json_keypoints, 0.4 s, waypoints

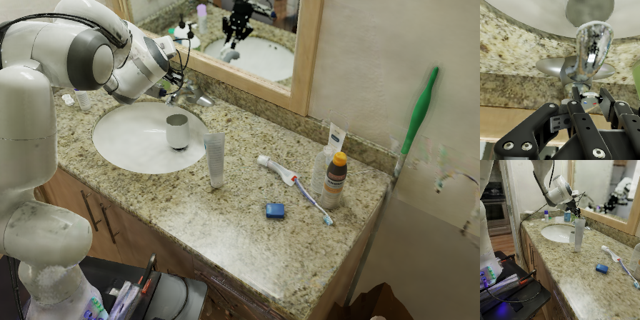R 741 -19 118, 55 -19 -81, 31 95 -2, 29. Camera -371 -501 952, 69 16 -71, 23 -97 0
{"arm": {"points": [674.9, 4.7, 215.3, 733.0, -41.7, 118.1, 748.1, 4.6, 117.2]}}

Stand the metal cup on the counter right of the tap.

{"arm": {"points": [620.8, 21.7, 225.2, 674.1, -30.9, 125.6, 694.8, 33.4, 125.6]}}
